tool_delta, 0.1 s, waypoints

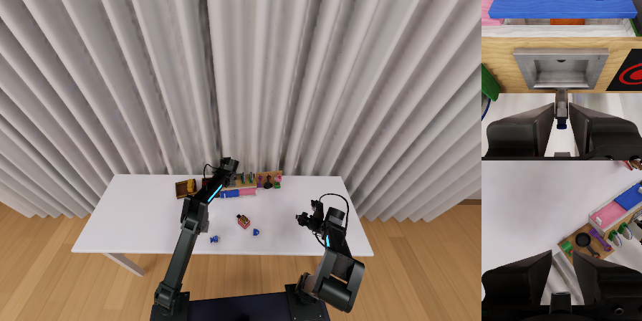R 276 864 425, -36 68 63, -84 -54 11, 23. L -76 897 713, -7 75 65, -100 0 -10, 14. Camera 1016, 0 73 68, 100 0 0

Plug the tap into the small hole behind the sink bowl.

R500501500500500500501 L503499505502500500486
